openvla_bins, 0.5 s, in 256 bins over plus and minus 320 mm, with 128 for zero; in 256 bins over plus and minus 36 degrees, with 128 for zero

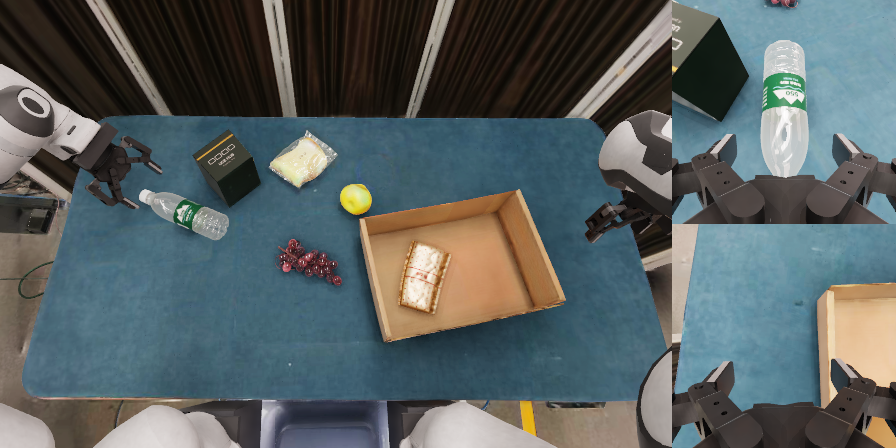R 516 16 719, 4 55 84, -98 18 -7, 85. L -419 -79 858, 53 51 68, -39 86 -33, 85. Camera 885, 1 -36 -93

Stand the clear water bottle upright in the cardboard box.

128 128 128 128 128 128 254 130 130 132 128 128 128 255
